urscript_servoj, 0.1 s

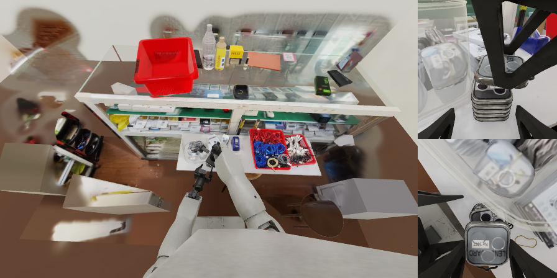R joints -4 5 22 78 67 -50 65, 487 36 81, 10 17 -98, 85 -52 0, 46. L joints -15 3 -13 -69 -3 -24 6, 463 67 33, 91 -35 -21, -36 -93 0, 66. Torso joints -125. Base. Head 0 60. Camera 160 59 930, 50 0 -87, 0 -100 0
servoj([-0.0696, 0.0888, 0.3776, 1.3573, 1.1738, -0.8707, 1.1378]) # right
rq_move(125) # right
servoj([-0.2546, 0.0489, -0.2325, -1.2021, -0.0463, -0.4181, 0.1091]) # left
rq_move(68) # left
set_torso([-0.125])
set_base([0.000, 0.000, 0.0000])
set_head([0.0000, 1.0430])

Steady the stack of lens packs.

servoj([-0.0744, 0.0905, 0.3894, 1.3524, 1.1544, -0.8723, 1.1273]) # right
rq_move(138) # right
servoj([-0.2453, 0.0563, -0.2584, -1.1952, -0.0392, -0.4194, 0.1035]) # left
rq_move(69) # left
set_head([0.0000, 1.0413])
